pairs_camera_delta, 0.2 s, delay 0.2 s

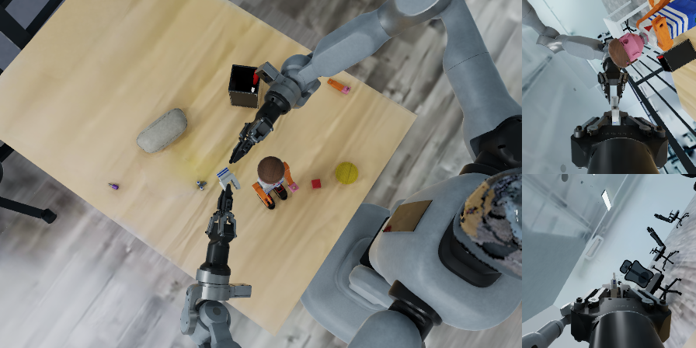R -62 -35 1035, -55 75 -36, -49 6 87, 18. L -76 34 1022, 14 -98 15, -49 6 87, 13. Camera 1356, -1 -22 -97

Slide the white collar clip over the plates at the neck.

R: position x=-9 y=+11 z=-6 rotation rx=-0.4 ry=-0.1 rz=+0.6 grip=+1 | L: position x=+1 y=-1 z=-1 rotation rx=+0.2 ry=+0.2 rz=+0.0 grip=-13
